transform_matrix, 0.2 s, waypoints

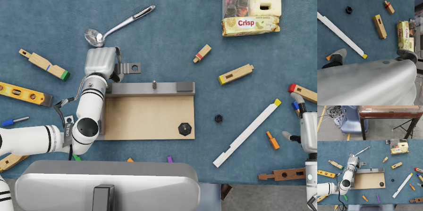R 345 -417 187, 48 34 -81, 87 -7 49, 106, tips 1 72 142, -5 164 144, -17 78 93, -35 75 87, -51 83 81. L 491 74 151, 3 -50 -87, 100 9 -1, 31, tips -1 89 121, 19 118 150, 18 80 75, 34 84 73, 51 87 68. Camera 226 -42 1136, 15 0 -99, 0 -100 0
right matrix: -0.115 0.870 0.479 0.345 0.937 -0.065 0.344 -0.417 0.330 0.488 -0.808 0.187; gripper: 0.106; thumb: 0.001 0.072 0.142; index: -0.005 0.164 0.144; middle: -0.017 0.078 0.093; ring: -0.035 0.075 0.087; little: -0.051 0.083 0.081
left matrix: -0.082 0.996 0.031 0.491 0.863 0.087 -0.498 0.074 -0.499 -0.014 -0.867 0.151; gripper: 0.031; thumb: -0.001 0.089 0.121; index: 0.019 0.118 0.150; middle: 0.018 0.080 0.075; ring: 0.034 0.084 0.073; little: 0.051 0.087 0.068

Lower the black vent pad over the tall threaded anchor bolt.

left matrix: -0.048 0.999 0.023 0.477 0.866 0.053 -0.498 0.048 -0.498 -0.004 -0.867 0.165; gripper: 0.000
